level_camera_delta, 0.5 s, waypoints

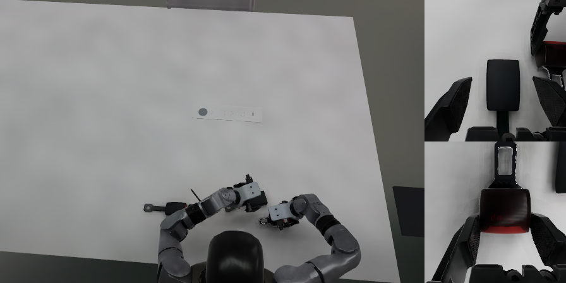R 248 1103 219, -34 94 -7, -19 0 98, 51. L 164 1062 286, 73 65 21, 26 1 -96, 71. Camera 1121, 1 90 43, 100 -1 0

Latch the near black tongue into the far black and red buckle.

R500500500500500500482 L502540500499501499501
